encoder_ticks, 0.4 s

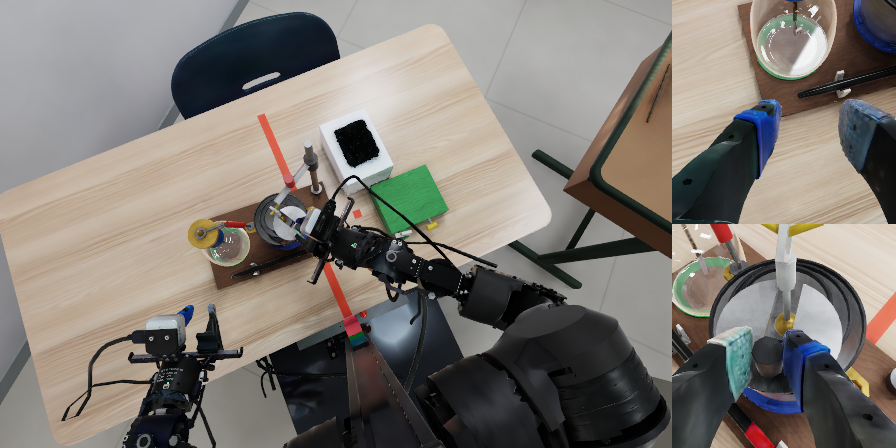R joints 2 26 -44 99 20 -3 -17, 283 17 149, 67 60 -44, 66 -75 -2, 13. L joints 55 -46 -21 123 -42 -11 18, 210 221 190, 73 -28 -62, -36 -93 0, 31. Camera 144 1 770, 18 -8 -98, -41 -91 0
2065,2343,1549,3174,2273,2013,1850,13,2674,1530,1805,3444,1573,1925,2258,31

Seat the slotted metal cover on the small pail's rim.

2120,2301,1543,3120,2280,2031,1826,0,2674,1530,1805,3444,1573,1925,2258,32
